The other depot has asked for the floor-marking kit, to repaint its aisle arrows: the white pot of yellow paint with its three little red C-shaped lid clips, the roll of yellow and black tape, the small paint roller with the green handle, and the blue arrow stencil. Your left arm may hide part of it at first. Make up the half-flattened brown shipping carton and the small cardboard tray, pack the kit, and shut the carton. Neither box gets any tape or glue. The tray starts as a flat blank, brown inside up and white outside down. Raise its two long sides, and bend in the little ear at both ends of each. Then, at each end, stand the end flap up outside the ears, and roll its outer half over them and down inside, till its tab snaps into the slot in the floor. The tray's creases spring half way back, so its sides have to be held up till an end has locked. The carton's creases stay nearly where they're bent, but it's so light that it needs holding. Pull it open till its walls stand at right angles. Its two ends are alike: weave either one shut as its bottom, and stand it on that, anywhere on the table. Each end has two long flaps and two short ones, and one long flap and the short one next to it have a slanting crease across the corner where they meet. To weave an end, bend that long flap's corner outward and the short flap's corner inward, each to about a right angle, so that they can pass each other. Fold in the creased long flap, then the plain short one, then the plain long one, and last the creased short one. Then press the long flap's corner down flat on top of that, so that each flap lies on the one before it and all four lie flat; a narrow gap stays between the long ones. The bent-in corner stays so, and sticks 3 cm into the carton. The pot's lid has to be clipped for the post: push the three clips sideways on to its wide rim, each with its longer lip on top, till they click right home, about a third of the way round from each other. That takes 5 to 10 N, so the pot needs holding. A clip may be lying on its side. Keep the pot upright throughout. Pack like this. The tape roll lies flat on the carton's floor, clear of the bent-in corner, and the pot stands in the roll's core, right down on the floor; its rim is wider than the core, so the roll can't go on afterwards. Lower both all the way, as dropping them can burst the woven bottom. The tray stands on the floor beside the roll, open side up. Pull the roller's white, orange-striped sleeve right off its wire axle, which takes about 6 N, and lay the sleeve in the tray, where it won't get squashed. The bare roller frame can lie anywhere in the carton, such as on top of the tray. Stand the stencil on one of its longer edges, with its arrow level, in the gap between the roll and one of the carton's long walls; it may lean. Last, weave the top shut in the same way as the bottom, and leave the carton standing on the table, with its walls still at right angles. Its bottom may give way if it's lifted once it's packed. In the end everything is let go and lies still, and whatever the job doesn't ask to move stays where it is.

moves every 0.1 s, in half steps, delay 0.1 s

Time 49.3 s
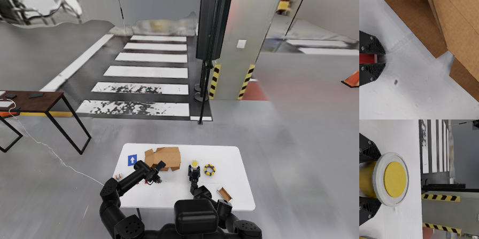C546 R542824420511531594599500489058e572753303 L464825385518596521576500435017e414723315

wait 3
R486464499 L500466500
R470428495 L500432500
R455414490503490503490 L500402516
R446422486505480505490 L499396520506500499490
R464452471503474503490 L500436516
R471466465503468503490 L498472516
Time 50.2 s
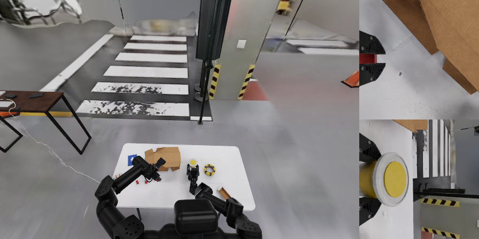C546 R536811415503532595600499497058e588752302 L465809383518596520576499435017e411719315

R473482455502462502490 L498492508
R476490451502462500490 L498492508
R477492450502462500490 L498492508
R475492449502460502490 L498492508
R478490452503460503490 L499494506
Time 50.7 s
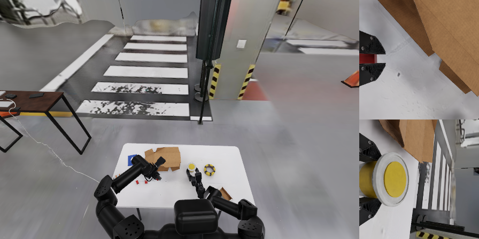C546 R531810402471533590595500531058e605748298 L465809383518596520576499435017e411718315

R480488454504460501490 L499496506
R478488454502462500490 L499496504
R480488454502462502490e533486483
R478486454503460503490e526490483
R484490453503464503490
